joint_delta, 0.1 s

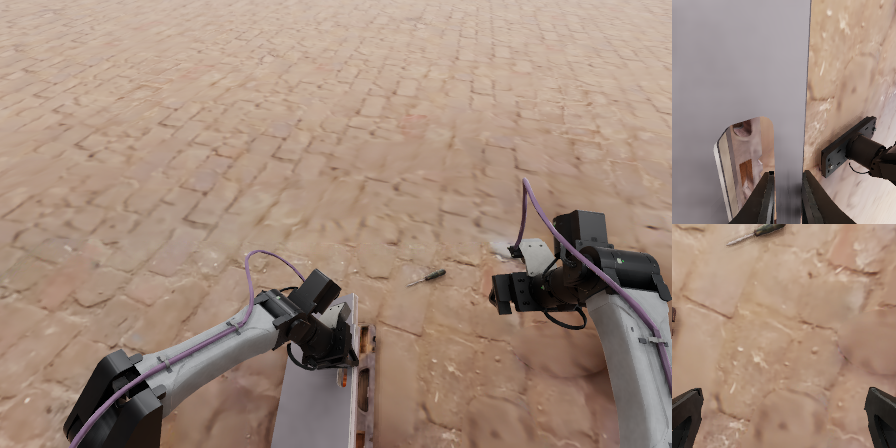R joints -12 76 89 -78 -5 -11, 279 -356 293, 43 0 -90, 0 -100 0, 90. L joints -45 100 77 -43 30 -43, 228 -36 160, -10 -60 -79, -11 -78 61, 14. Camera -69 18 859, 70 -5 -71, -6 -100 1

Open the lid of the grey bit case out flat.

L592431411571660541486
